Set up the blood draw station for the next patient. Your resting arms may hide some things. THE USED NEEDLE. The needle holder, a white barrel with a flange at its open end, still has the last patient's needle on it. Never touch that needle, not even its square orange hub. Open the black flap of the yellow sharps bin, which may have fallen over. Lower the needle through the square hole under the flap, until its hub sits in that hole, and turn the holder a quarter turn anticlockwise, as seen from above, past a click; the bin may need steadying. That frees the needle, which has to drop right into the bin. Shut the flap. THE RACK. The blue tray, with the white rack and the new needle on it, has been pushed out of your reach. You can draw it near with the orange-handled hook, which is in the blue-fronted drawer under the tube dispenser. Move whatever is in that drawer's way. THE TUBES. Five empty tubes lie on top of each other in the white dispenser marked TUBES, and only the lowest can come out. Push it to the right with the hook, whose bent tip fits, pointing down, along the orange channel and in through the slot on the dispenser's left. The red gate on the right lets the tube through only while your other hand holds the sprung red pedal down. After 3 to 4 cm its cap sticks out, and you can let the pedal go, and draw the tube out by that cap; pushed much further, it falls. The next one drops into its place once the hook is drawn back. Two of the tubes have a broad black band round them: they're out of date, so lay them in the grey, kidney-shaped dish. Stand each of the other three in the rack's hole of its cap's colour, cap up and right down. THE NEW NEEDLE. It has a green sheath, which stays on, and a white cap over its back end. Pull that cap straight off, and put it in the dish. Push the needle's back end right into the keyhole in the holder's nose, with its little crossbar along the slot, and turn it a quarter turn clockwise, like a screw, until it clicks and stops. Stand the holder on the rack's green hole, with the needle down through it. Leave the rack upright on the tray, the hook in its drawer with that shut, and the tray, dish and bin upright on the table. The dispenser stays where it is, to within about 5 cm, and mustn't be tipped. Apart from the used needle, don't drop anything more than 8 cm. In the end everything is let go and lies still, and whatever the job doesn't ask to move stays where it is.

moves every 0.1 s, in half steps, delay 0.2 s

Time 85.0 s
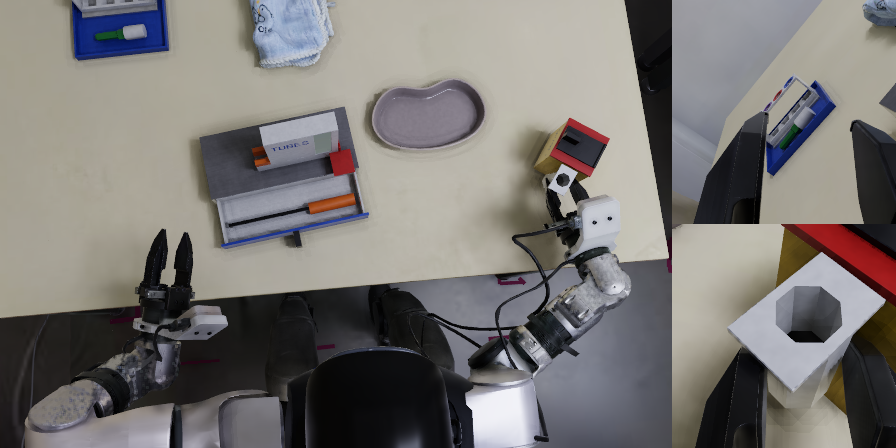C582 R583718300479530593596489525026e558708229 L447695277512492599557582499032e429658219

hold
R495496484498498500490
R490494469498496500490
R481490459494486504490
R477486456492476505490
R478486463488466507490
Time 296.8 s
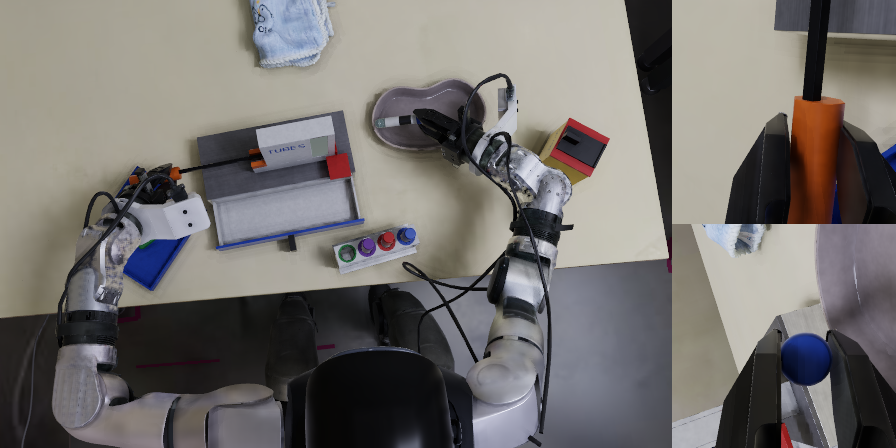C582 R530714323429542557527591467017e561691258 L440712302524567571514570430018e430674225

R555524522475524476490
R545530511481518483490
R532526508487514487490
R526524508493510489490
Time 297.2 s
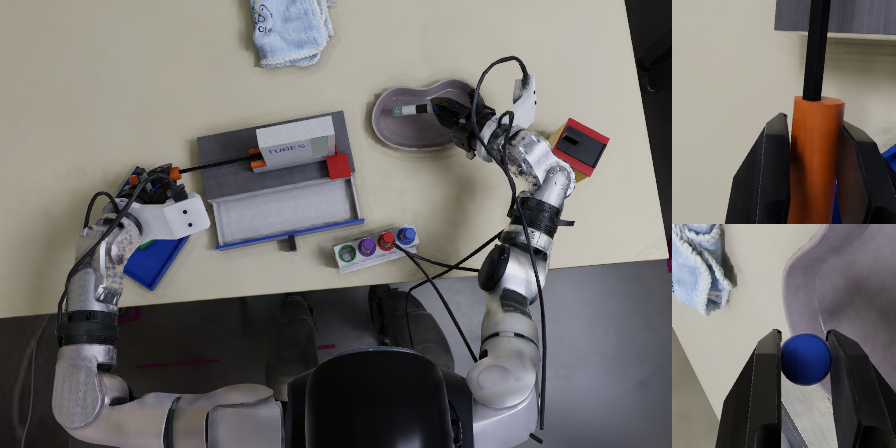C582 R537715327442557558533582453017e558689261 L440712302524567571514570430018e430674225

R522524507495508492490
R518518505494506494490
R516516505496506494490
R514516505498506496490
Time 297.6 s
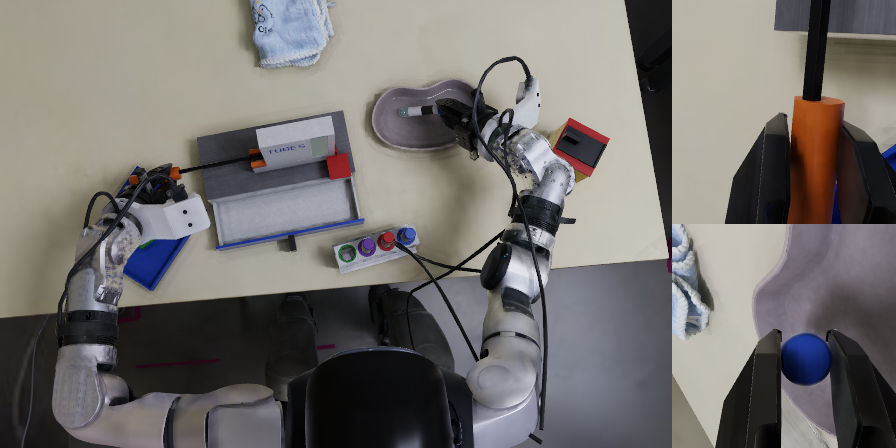C582 R539719328446561558533579448017e559689262 L440712302524567571514570430018e430674225

R514518505498504496490
R516520503498504496490
R516518503498504494490
R514510503498504494490
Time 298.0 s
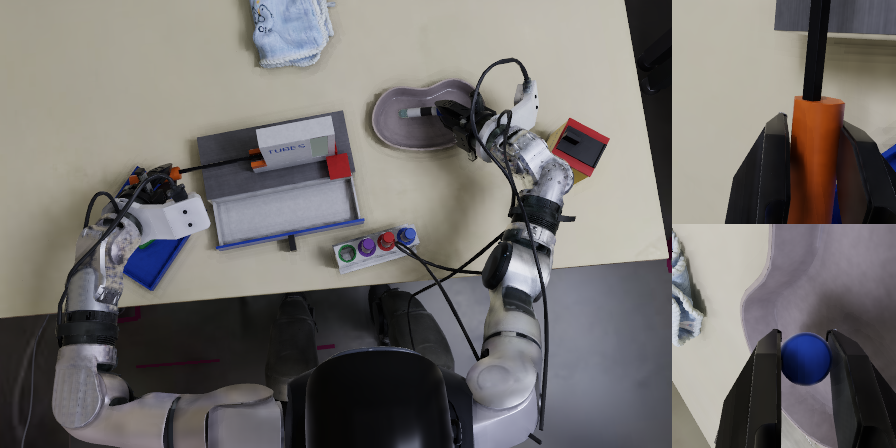C582 R539721328446561558533578447017e559688262 L440712302524567571514570430018e430674225

R516506503498504494490
R516504503498504494490
R516504503498504494490
R516504503498504494490
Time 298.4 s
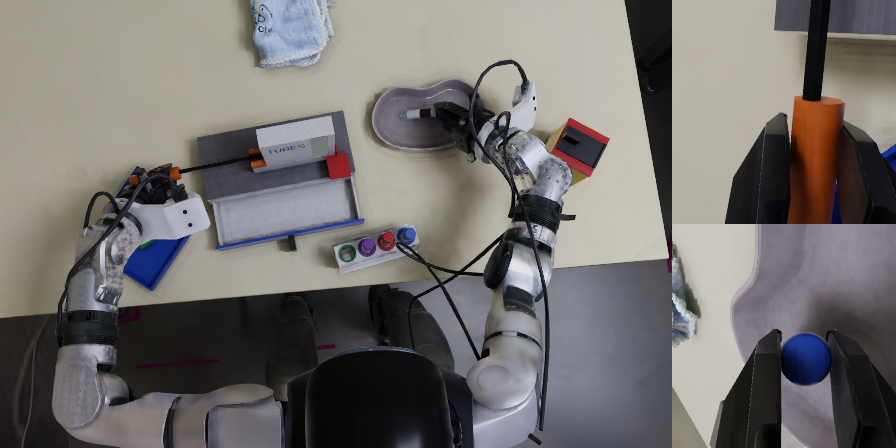C582 R539722328446561558533578447017e559687262 L440712302524567571514570430018e430674225

R516504503498504494490
R516504503498504494490
R512504503
R508504501
R506504498
R506504498
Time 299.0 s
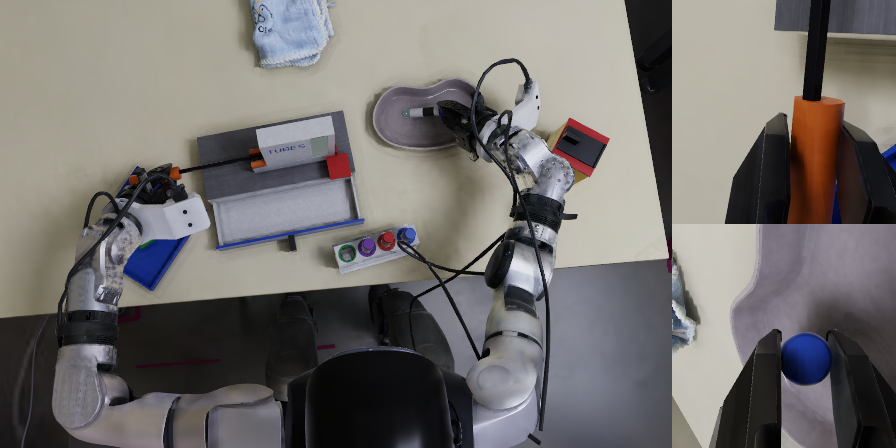C582 R540722329448562558534578447017e560687262 L440712302524567571514570430018e430674225

R504506498
R504506498
R504504498
R504504498
R504506498
R504506498
R504506498
R504504498
R504504498
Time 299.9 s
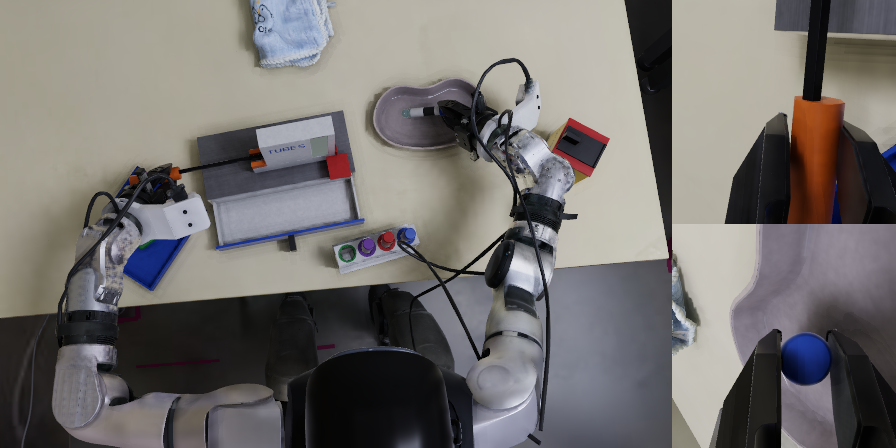C582 R540722329448562558534578447017e560687262 L440712302524567571514570430018e430674225

R504504498
R504504498
R504504498
R504504498
R504504498
R504504498498502498526
R504504498498502498526
R502500500502502500520
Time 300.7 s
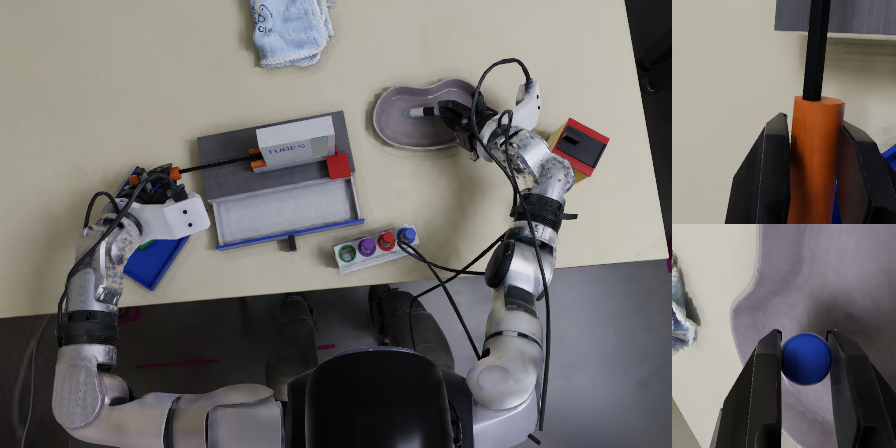C582 R541723328449563558535577446022e560687262 L440712302524567571514570430018e430674225

hold
hold
hold
hold
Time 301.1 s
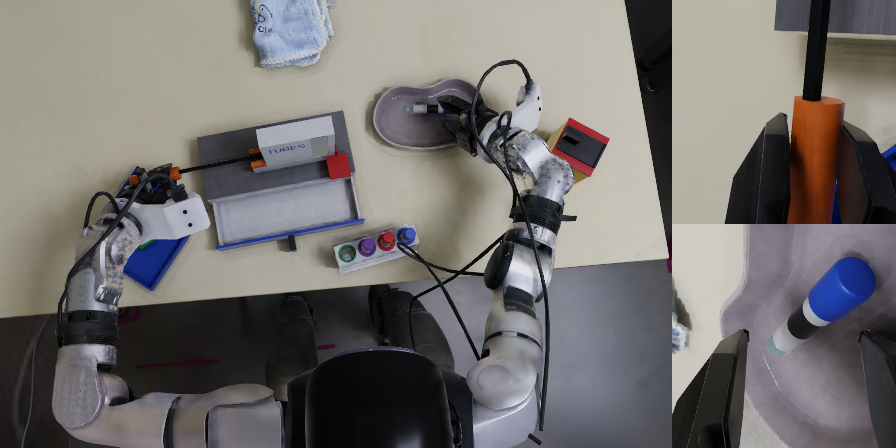C582 R541723328450564558535577446042e559688262 L440712302524567571514570430018e430674225

hold
hold
R507492492
R515484483
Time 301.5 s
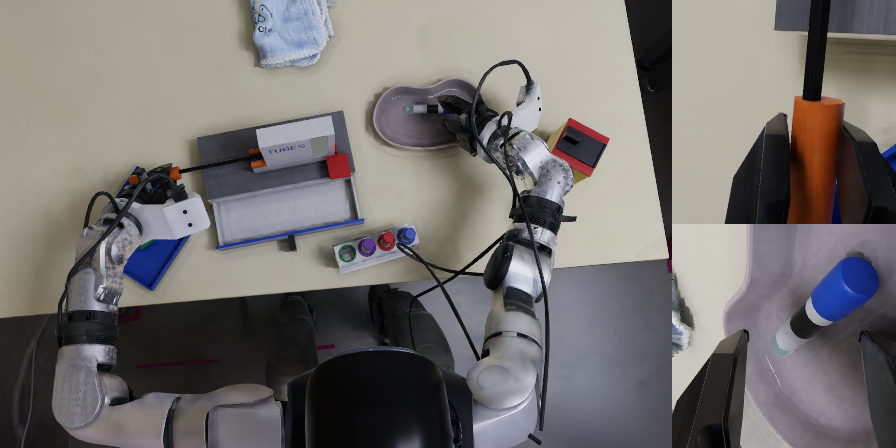C582 R541723328449563559534577446042e559688261 L440712302524567571514570430018e430674225

R520466477
R520452475
R508444476508492505500
R498442476512486507500
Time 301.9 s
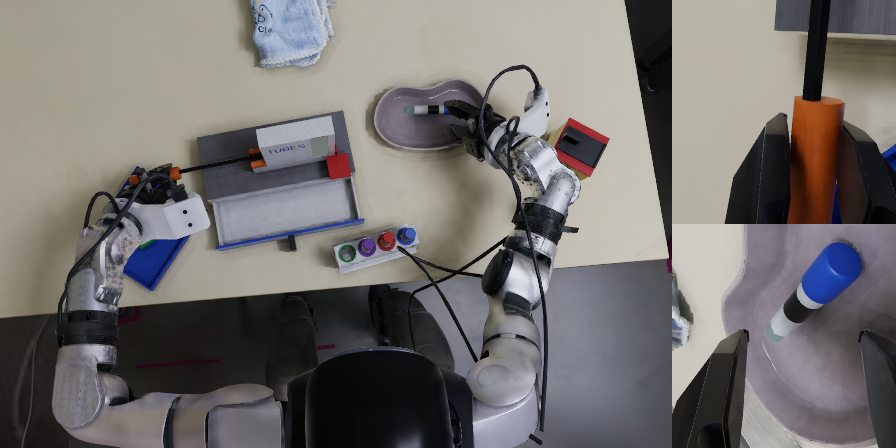C582 R544720325450564558534576445042e559691259 L440712302524567571514570430018e430674225

R484456471519476511500e490500505
R472470468525470514500e492500503
R466482464527466514500
R464488462525464512500
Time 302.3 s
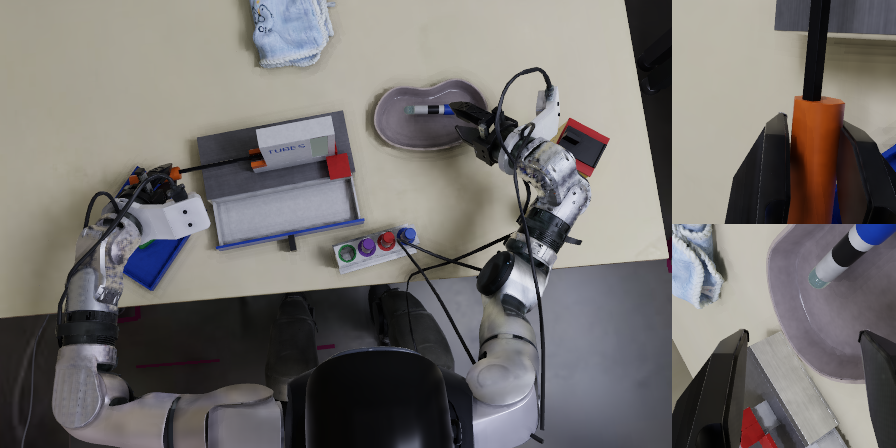C582 R542710321438553558533585458042e558693258 L440712302524567571514570430018e430674225

R448490461523464512500
R433492459521466509500
R446496470516476507500
R445492476514482507500
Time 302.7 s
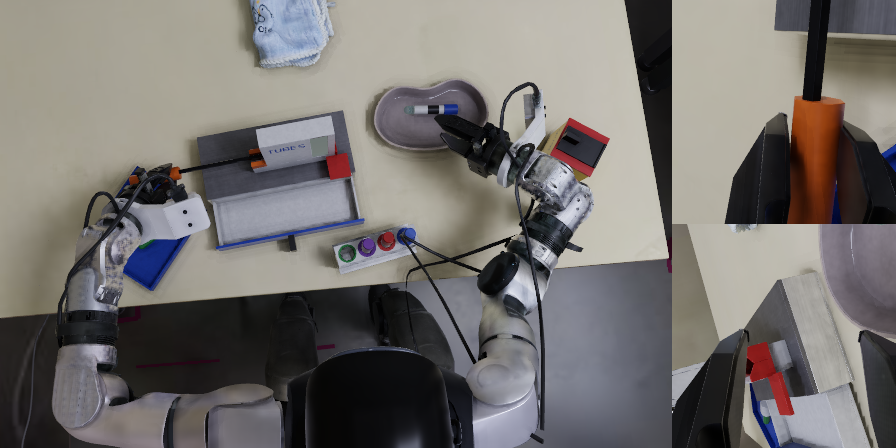C582 R534708314424539552532592478042e558694258 L440712302524567571514570430018e430674225

R435492478514482505500
R422492473516480507500
R449494483512486503500
R447498482510486501500
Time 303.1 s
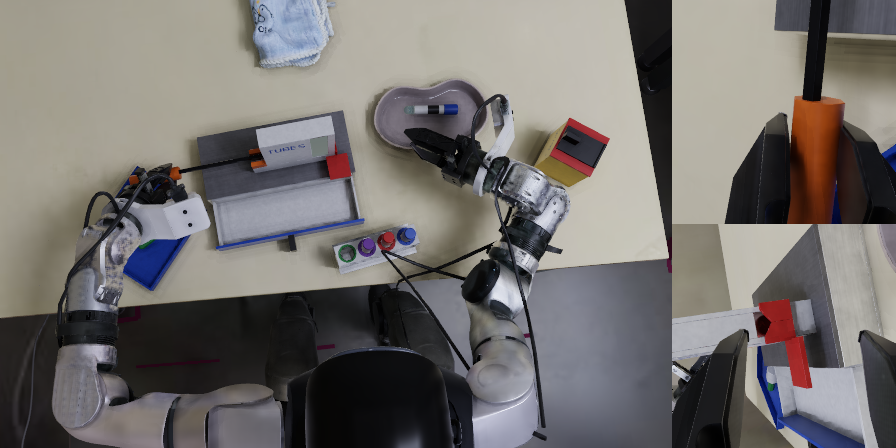C582 R522706311416529547528596490042e553697256 L440712302524567571514570430018e430674225

R435498478510484503500e487514487
R420498471512480505500e481516483
R445500482510486501500
R441500482510484503500
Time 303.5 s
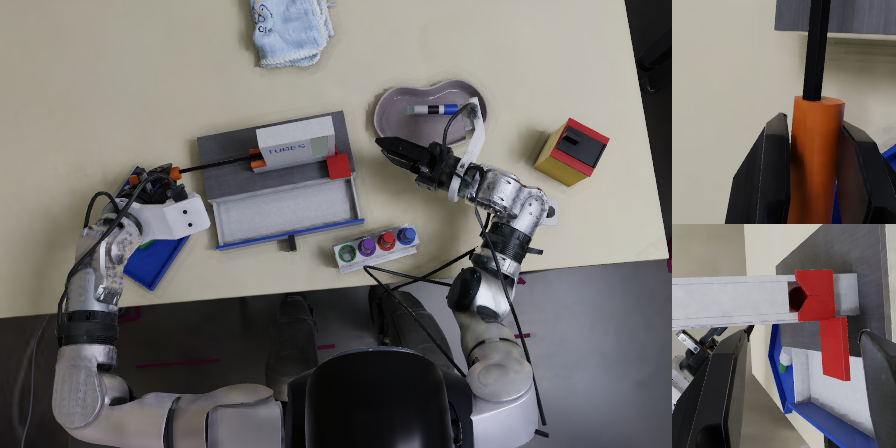C582 R512705307412524541525597499042e549700254 L440712302524567571514570430018e430674225

R433504478512484505500
R439506478510484503500
R459522485506490498500e509506491
R471532490504492498500e521504491
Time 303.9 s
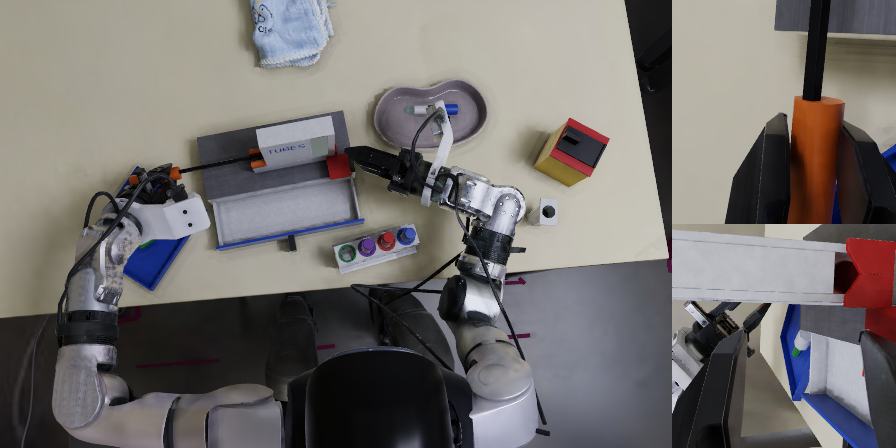C582 R501704304408517535521597508042e547701252 L440712302524567571514570430018e430674225

R478544493
R484548495
R494538498
R498528498
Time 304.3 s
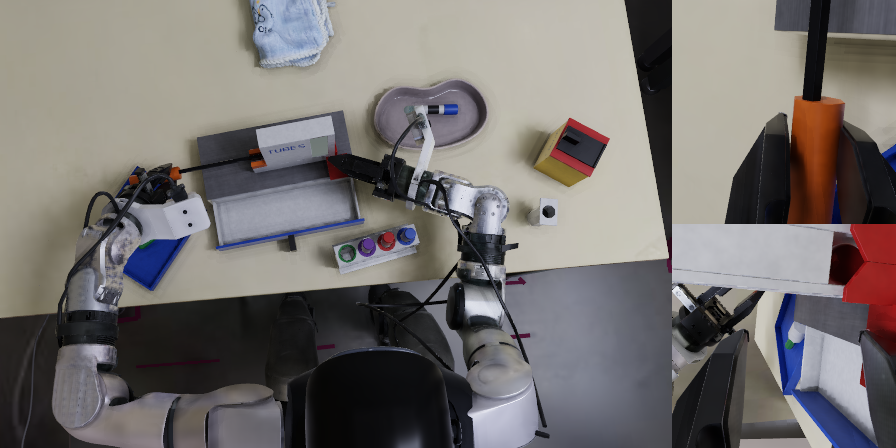C582 R498708303406515532520597512042e549702251 L440712302524567571514570430018e430674225

R500518496 L508502503
R500514496 L514500503
R502514496 L524502506500502500490
R502514498 L528504506
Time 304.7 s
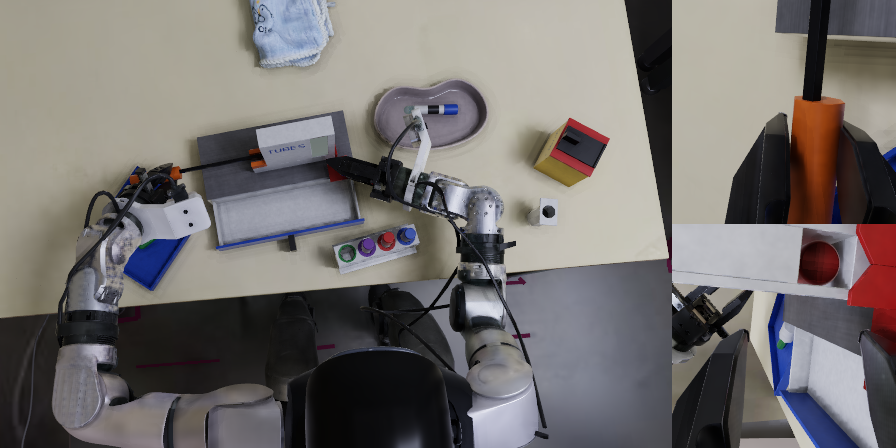C582 R498710303407515532520597512042e549701251 L441712302524566571514570430018e430674226

R500514498 L530506506
R500514498 L530506504500502500490
R500512498 L530506504
R500512498 L526506504
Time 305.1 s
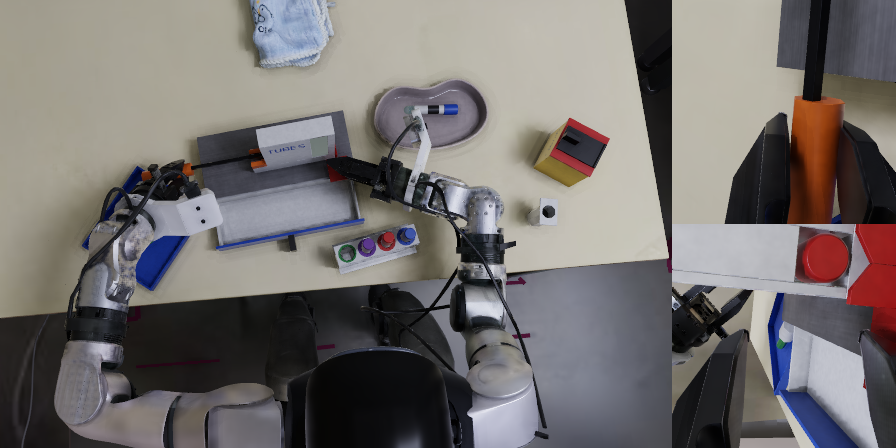C582 R498710303407515532520597512042e549702251 L445712303525566571514570430018e430675226

R500512498 L522504503498502500490
R500512498 L514504501
R500512498 L514506501
R500512498 L516506501
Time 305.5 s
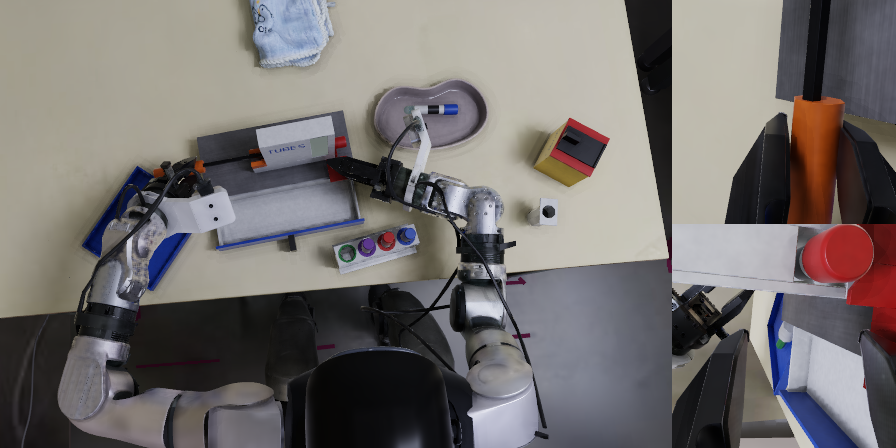C582 R498710303407515532520597512042e549702251 L449712304526566571513570430018e431676227

R500510498 L518506501500502502490
R502508498e510500497 L518504501
R502506498e510500497 L512504501
R502506498 L506504500
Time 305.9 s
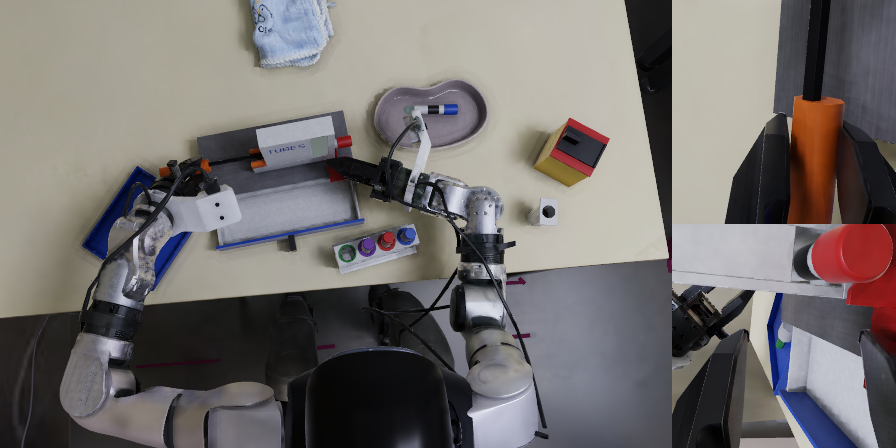C582 R498710303406516532520597512042e550701251 L451712304526566570513570430018e431676228

R502506500 L504506498
R502506498 L504504498
R502506498 L504504498
R502506498 L502504500
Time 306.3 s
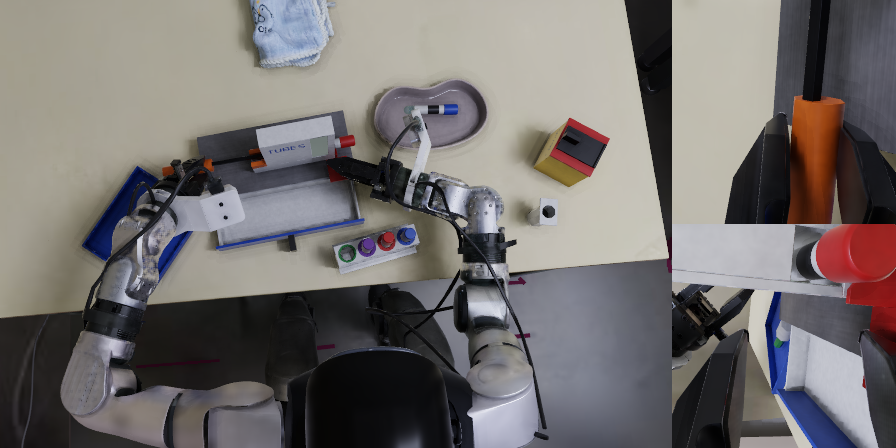C582 R498711303407516532521597512042e551701251 L452712304526566570512570430018e431677228

R502506498 L502504500
R502506498 L502504500
R502506498 L504506498
R502506498 L504506498
R502506498 L504504498
R502506498 L504504498
R502506500 L502504498
R502506498 L502504498
R502506498 L502504498
R502506500 L502504498
R502506500 L502504498
R502506498 L502504498
R502506498 L502504498
R502506498 L500504500
R502506498 L500504500
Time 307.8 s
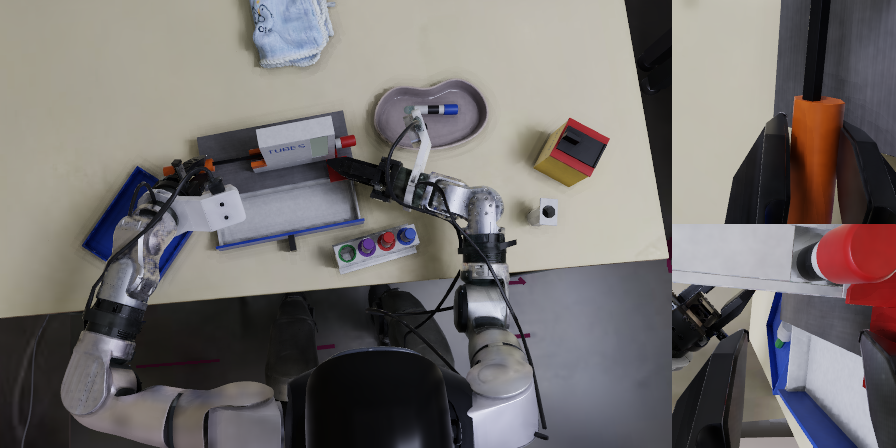C582 R498711303407516532520597512042e551701251 L453712304526566570512570430018e431677228

R500506498
R502506500
R502506500
R508488503496504502491 L490500497
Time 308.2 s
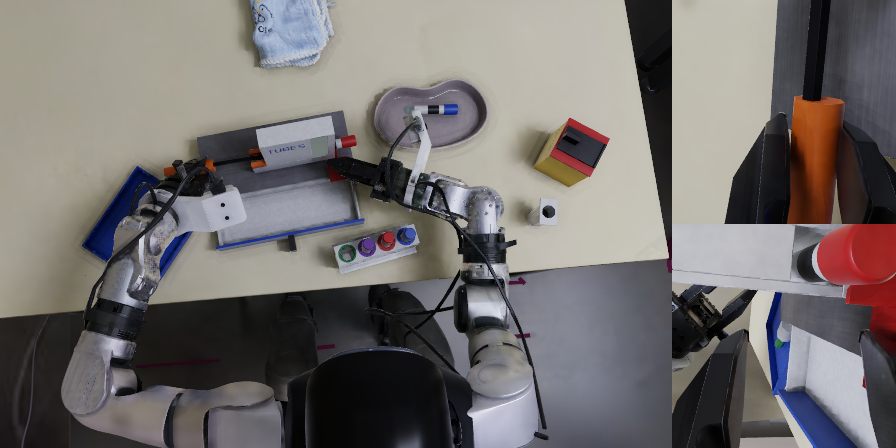C582 R498711303407516532521597512042e551701251 L453712304526566570512570430018e431677228

R514470505496508504491 L478500497
R529468516495516512495 L466498494
R542470527497524520500 L458498493
R533482522499518516500 L470498496
R524490526499518514500 L470498496
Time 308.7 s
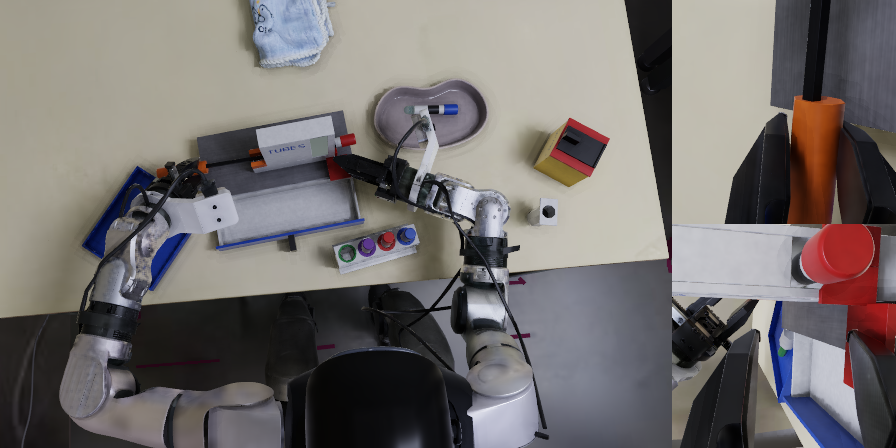C582 R502709305409516538519598505033e550702250 L448713304526566570511570430018e431676227

R518492527501516516500 L466498494
R515496523499514512500 L470496494
R501496516501506508500 L474496494
R491492515504504506500 L474496494
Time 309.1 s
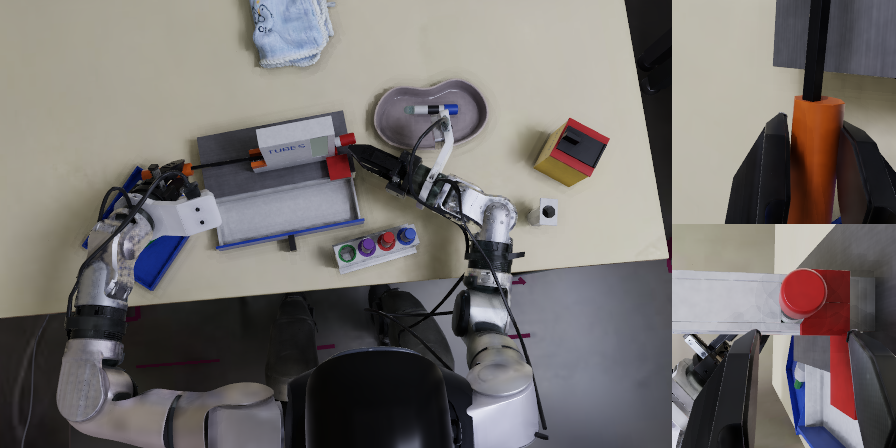C582 R506710309413512547514599501033e551703249 L443713303526566570511570430018e431675227

R485492513 L474496494
R487490511 L478496495
R485488509 L486498497
R483488509 L492496497
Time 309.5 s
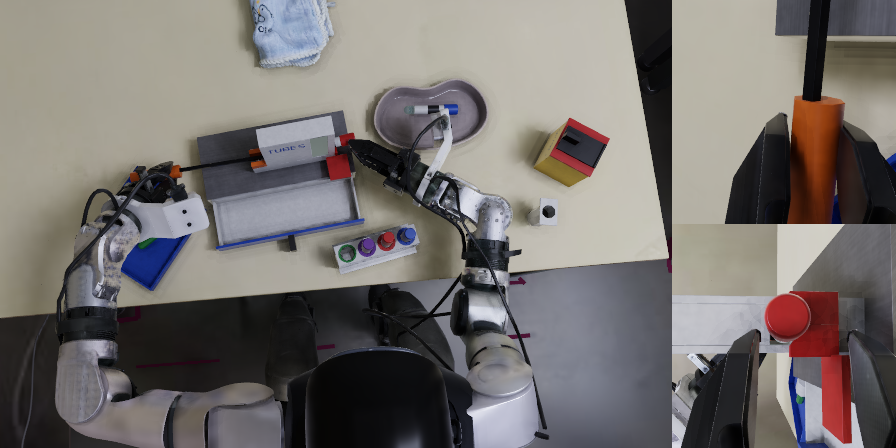C582 R505711311413511549513599501033e550703249 L440713302526566570511570430018e430675227

R488488507 L496496498
R489488507
R490488505
R489486507
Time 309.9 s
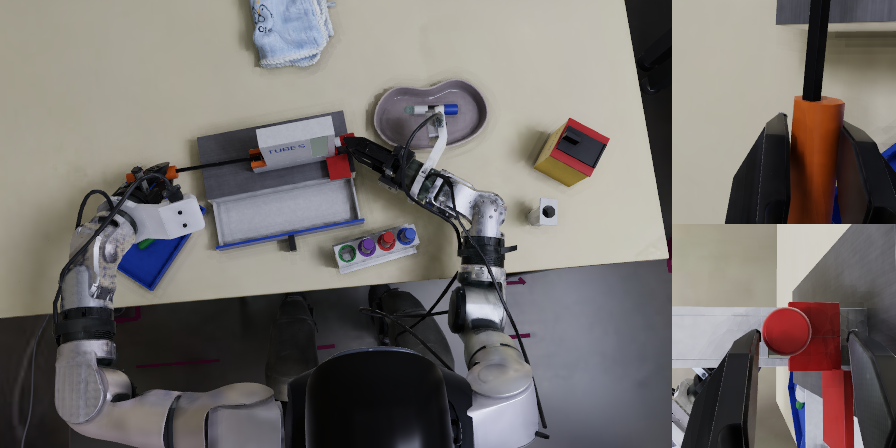C582 R503711311413511549513599500033e549702250 L439713302526566570511570430018e430675227

R488486505
R490486505
R494486504
R494486502
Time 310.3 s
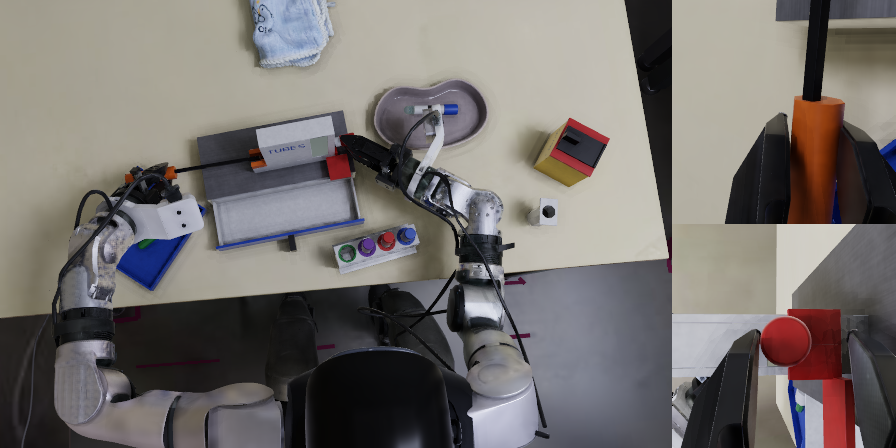C582 R502711312414511549513599500033e549702251 L438713302526566570512570430018e430675227

R496486502
R496486502
R496486502
R496486502
